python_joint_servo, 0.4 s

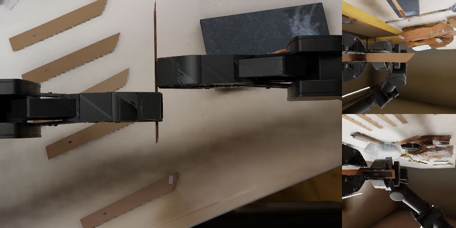R joints -67 -40 110 -82 45 -26 -44, 354 58 166, 0 100 -1, 0 1 100, 15. L joints -57 59 -95 -89 118 40 -51, 323 78 165, 0 -100 0, 0 0 100, 15. Camera 302 21 708, 3 7 -100, -1 -100 -7
right.servo_j([-1.163, -0.693, 1.924, -1.440, 0.780, -0.455, -0.774])
right.gripper.move(0.015)
left.servo_j([-0.989, 1.036, -1.656, -1.546, 2.065, 0.704, -0.898])
left.gripper.move(0.015)

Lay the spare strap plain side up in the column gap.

right.servo_j([-1.161, -0.688, 1.924, -1.436, 0.780, -0.454, -0.785])
right.gripper.move(0.030)
left.servo_j([-0.987, 1.036, -1.655, -1.546, 2.061, 0.705, -0.900])
left.gripper.move(0.011)
